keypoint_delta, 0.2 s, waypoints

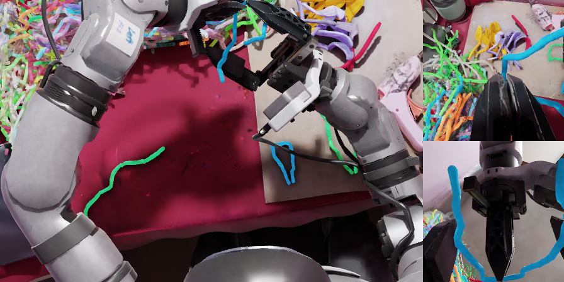R -59 692 189, -79 -46 42, 61 -65 44, 78. L -57 727 232, 62 75 21, 28 4 -96, 3. Camera 940, -12 99 9, 99 12 0

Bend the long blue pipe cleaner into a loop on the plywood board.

R500501500519479514482519487 L500499500499501505501501496
